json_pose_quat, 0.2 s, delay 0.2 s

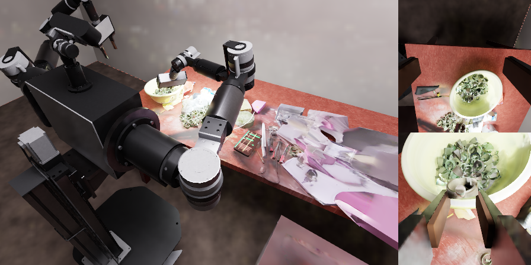R 512 136 155, 32 54 -78, 82 -57 -6, 24. L 426 455 314, 21 3 -98, 96 19 21, 74. Camera -273 -624 872, 58 41 -70, 58 -82 0
{"right": {"position": [0.512, 0.136, 0.155], "rotation": [0.177, -0.840, -0.428, -0.282], "gripper": 0.024}, "left": {"position": [0.426, 0.455, 0.314], "rotation": [0.070, 0.630, 0.769, 0.079], "gripper": 0.074}}

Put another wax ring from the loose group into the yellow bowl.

{"right": {"position": [0.541, 0.217, 0.118], "rotation": [0.185, -0.810, -0.453, -0.321], "gripper": 0.000}}
